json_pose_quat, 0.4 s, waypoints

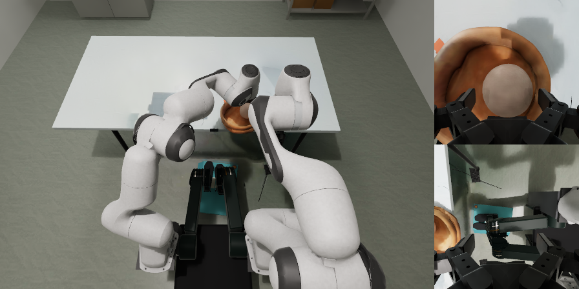R 331 -248 311, -1 -2 -100, -100 0 1, 85. L 634 -179 110, 23 -8 -97, -12 -99 6, 85. Camera -146 -34 1088, 48 1 -87, 1 -100 -1
{"right": {"position": [0.331, -0.248, 0.311], "rotation": [0.011, 0.709, -0.706, 0.005], "gripper": 0.085}, "left": {"position": [0.634, -0.179, 0.110], "rotation": [0.035, 0.990, -0.059, 0.120], "gripper": 0.085}}

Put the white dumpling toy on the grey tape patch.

{"left": {"position": [0.636, -0.183, 0.072], "rotation": [0.036, 0.990, -0.059, 0.121]}}
